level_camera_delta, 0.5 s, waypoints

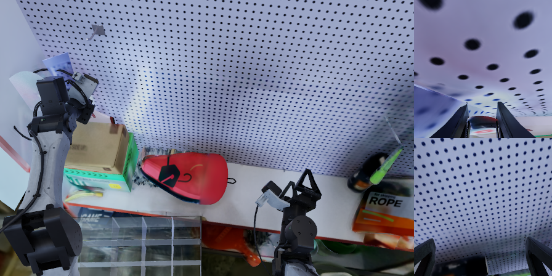R 289 677 364, 29 -6 95, 16 -98 -11, 92. L -364 608 594, -11 49 86, 87 47 -16, 27. Camera 886, 3 80 60, 100 -4 0

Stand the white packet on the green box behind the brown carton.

R500500500500500500501 L507503498505501503495
